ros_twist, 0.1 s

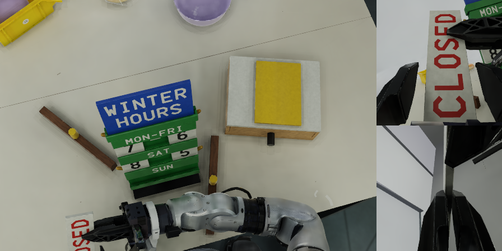R 178 148 197, 2 97 26, -82 -13 56, 6. L 147 171 164, 90 -14 40, -1 -95 -30, 58. Camera 77 9 939, 30 -8 -95, -24 -97 0

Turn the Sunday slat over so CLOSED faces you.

right_twist: {linear: {x: 0.000, y: 0.000, z: 0.000}, angular: {x: 0.00, y: 0.00, z: 0.00}}
right_gripper: {position: 0.000}
left_twist: {linear: {x: 0.013, y: -0.001, z: 0.005}, angular: {x: 0.00, y: 0.00, z: 0.00}}
left_gripper: {position: 0.057}
